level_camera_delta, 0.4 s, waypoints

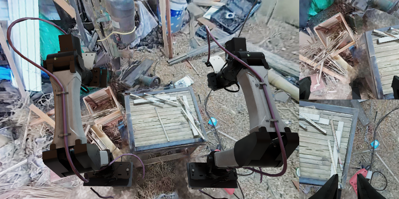R 259 599 449, -11 93 36, 95 -1 31, 20. L -227 554 434, 1 89 46, 100 0 -2, 90. Camera 869, -1 85 53, 100 1 0

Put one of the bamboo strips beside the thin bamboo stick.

R381609550480445489499
